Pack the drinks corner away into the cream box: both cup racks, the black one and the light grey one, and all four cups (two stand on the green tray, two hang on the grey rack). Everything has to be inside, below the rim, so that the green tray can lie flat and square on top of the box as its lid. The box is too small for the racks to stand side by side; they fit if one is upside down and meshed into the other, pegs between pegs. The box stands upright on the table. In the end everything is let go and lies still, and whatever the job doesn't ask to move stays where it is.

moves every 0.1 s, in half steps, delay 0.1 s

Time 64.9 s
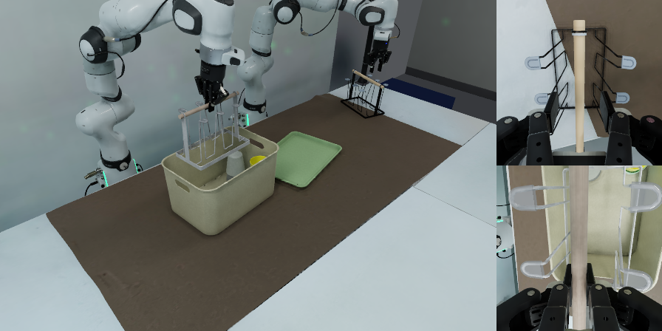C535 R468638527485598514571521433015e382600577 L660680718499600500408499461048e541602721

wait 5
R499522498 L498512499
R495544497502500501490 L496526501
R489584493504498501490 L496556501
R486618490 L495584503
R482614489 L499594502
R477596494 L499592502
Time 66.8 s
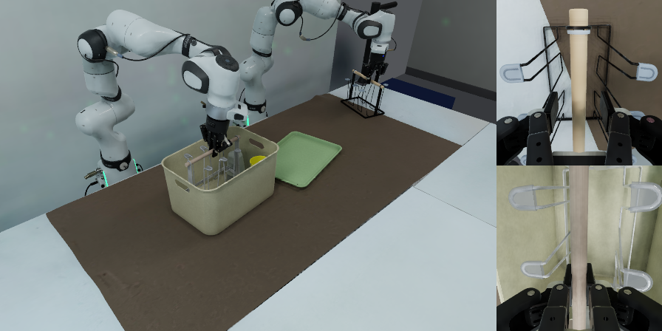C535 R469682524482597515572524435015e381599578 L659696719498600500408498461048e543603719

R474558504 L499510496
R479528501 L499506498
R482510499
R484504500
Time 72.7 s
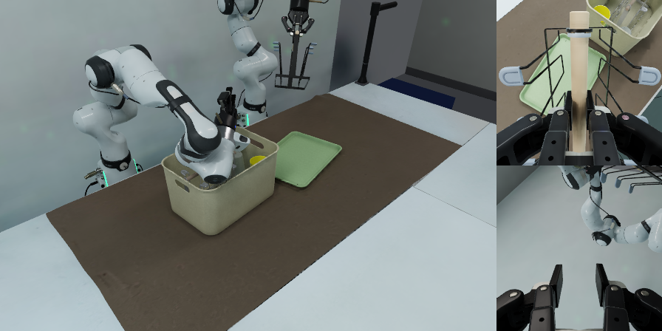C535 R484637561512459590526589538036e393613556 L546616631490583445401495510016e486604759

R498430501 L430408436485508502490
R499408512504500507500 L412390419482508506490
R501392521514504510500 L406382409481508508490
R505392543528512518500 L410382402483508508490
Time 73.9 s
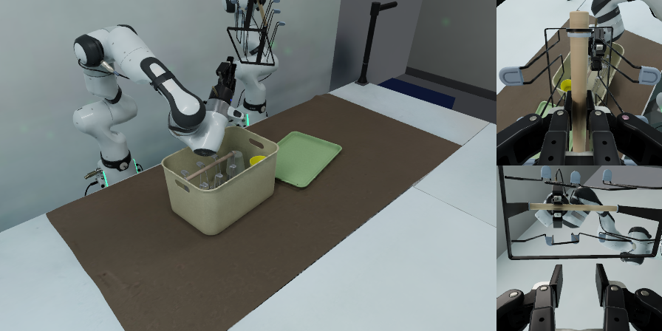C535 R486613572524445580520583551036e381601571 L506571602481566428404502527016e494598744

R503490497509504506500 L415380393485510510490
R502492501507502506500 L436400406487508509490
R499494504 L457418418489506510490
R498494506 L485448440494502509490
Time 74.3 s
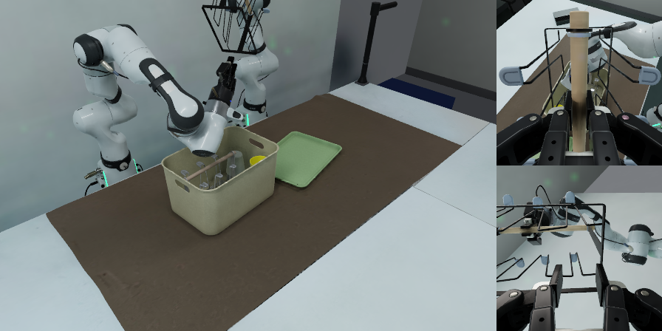C535 R486613571526443578519582554036e380600572 L491556591475560424406503533016e498596732

R499496504 L503468457498498508490
L510482470498496506490
L512490476500496506490
L511494480501496504490
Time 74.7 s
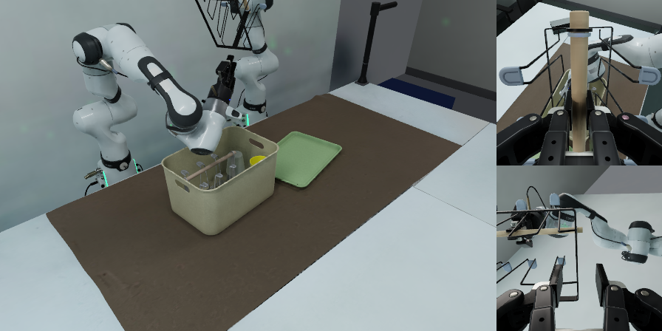C535 R486612572527443578518582554036e379600573 L489551587473558423406503535016e501595726

L511496480501496504490
L509496482
L504498485
L503498490
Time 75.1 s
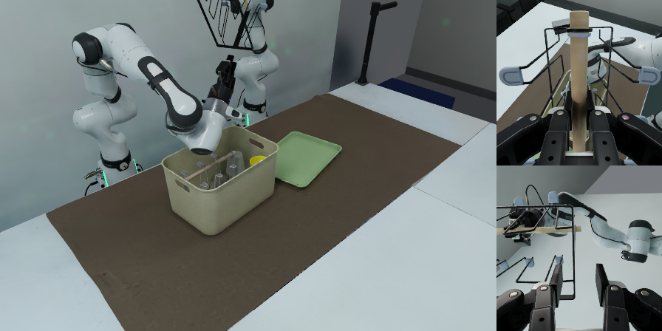C535 R486612572527443578518582554036e379600573 L491551585473558423406501533016e502595724

hold
hold
L498500506
L498500506
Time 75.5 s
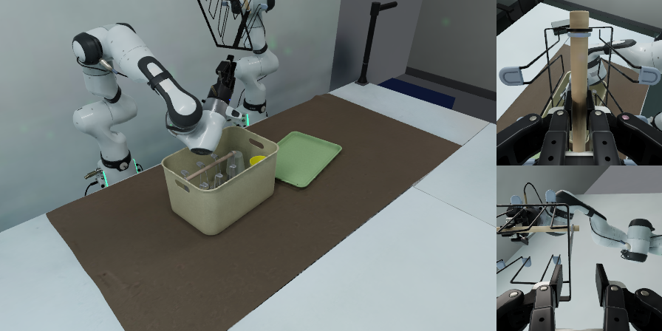C535 R486612572527443578518582554036e379600573 L491551584473558423406500534016e503595722

L499502504
L501502504
L501502504
L501502504
L501502504
L501502504
L501502504
L501504504
L501504502
L501504502
L501506502
L501506502
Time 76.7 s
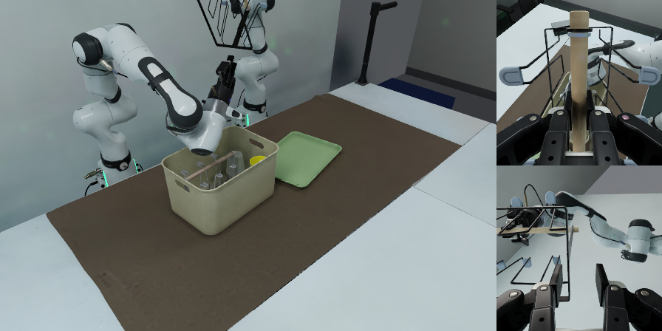C535 R486612571527443577518582554036e379600573 L490550584473557423406501534016e503595723

L502506501
L502504501
hold
hold
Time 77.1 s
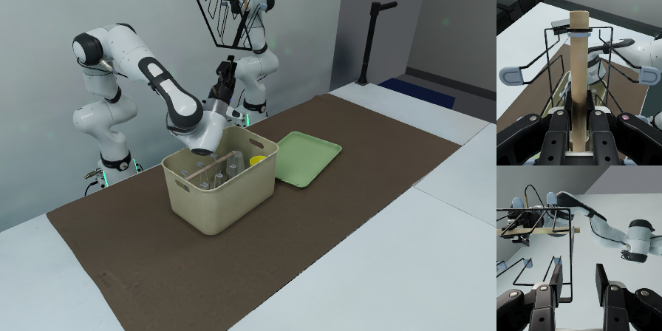C535 R486612571527443577518582554036e380600573 L490551584473558423406501534016e503595723

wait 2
R500492506
R501486513
R502470523
R505456535500502500500
R508450548
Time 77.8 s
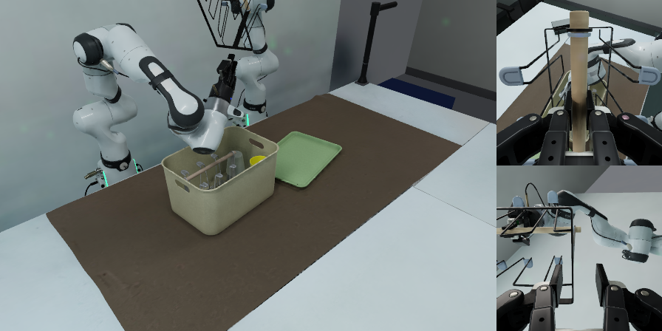C535 R487610572525442577519581555036e379600573 L491551585473558423406501533016e503595723

R510448556
R512456555497504505500
R511466546497504505500
R506480531498506506500
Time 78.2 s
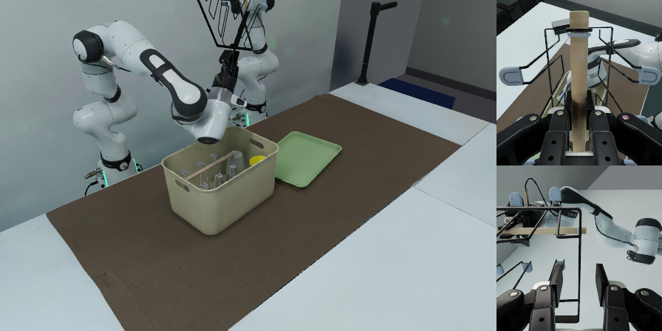C535 R488604579523442578520581555036e378599576 L491551584473558423406501533016e503595723

R504490518498506506500
R502498509500506506463
R500500506500506506463
R500500506500506506465
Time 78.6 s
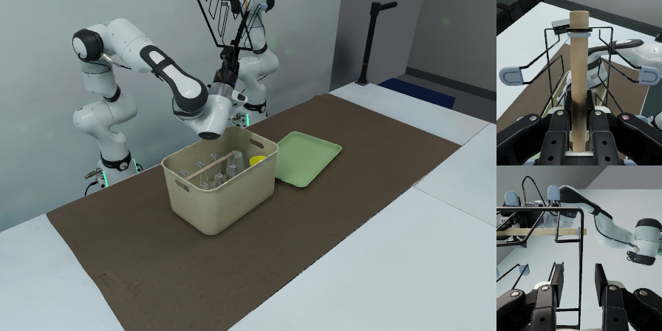C535 R489602581523442578520581554018e377598578 L491551585473558423406501533016e503595723

R500500506500506506482
R498498508500504506500
R498498508498504506500
R496498507
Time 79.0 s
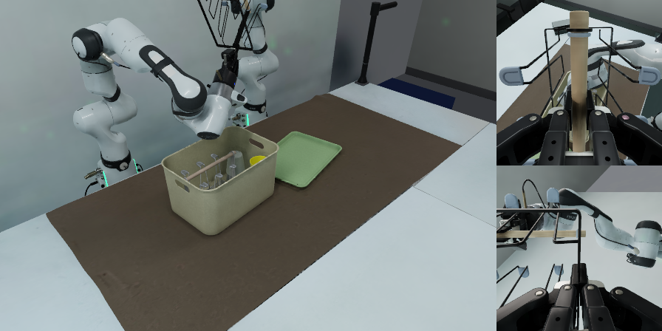C535 R489602581526442577520582554004e376598579 L491551585473558423406501533016e503595723

R497500505
R497500505
hold
hold
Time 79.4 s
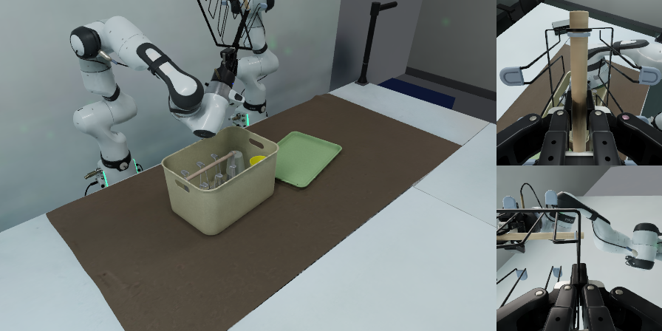C535 R489602581528443577519582553004e375597581 L491551585473558423406501533016e503595723

hold
hold
L502502501502500501532
L502502501502500501532
L502502501502500501532
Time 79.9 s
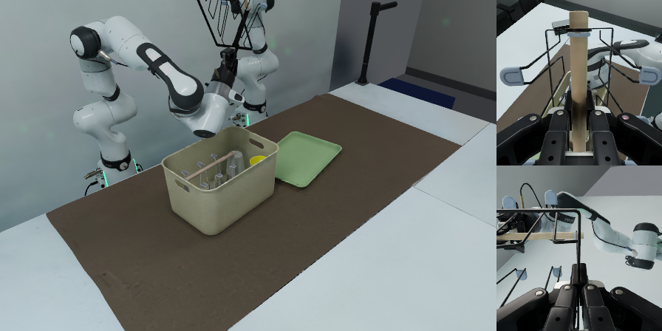C535 R489602581528443577519582554004e375597581 L491551585473558423406501533020e503595723

L500502500502500501524
R499498496 L506490518502502501512
R498498493 L513478537
R498498493 L541470579
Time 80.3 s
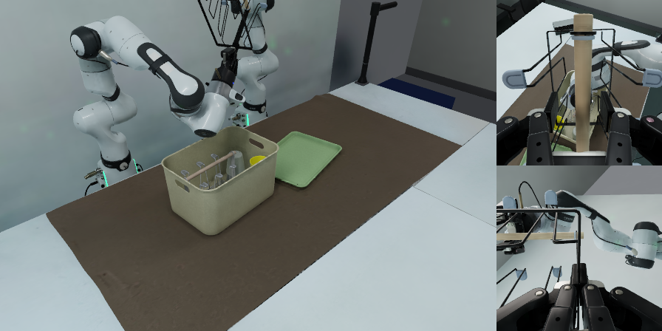C535 R489602582528443578518582554004e375597581 L491550585474558423406501533048e503595724

R500498494 L566464617
R494506482491500504496 L585502626503496503500
R490512468481502509496 L591544619507492504500
R477528440459504522496 L582612590515484506500
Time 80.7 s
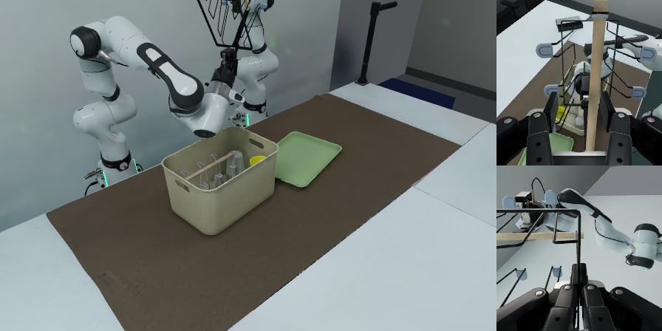C535 R489603581528444578518583553004e374597581 L502546599475558423405498530049e502595730

R468540417441506536496 L574662565522480510500
R463546399426510547496 L567692551526476513485
R462544393420514551496 L567700545523474514485
R462544393418514553496 L569698543521472516485
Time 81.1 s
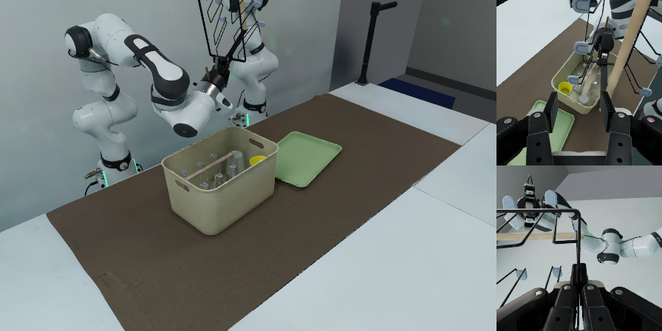C535 R483610569537473589505596527004e371597579 L516566608481566428402491518042e496597743

R466546394418514553496 L569694545521470516500
R468550392418514551496 L568690547521468516500
R469550389419514549496 L566686546523466516500
R469550382421514549496 L566684546523466514500
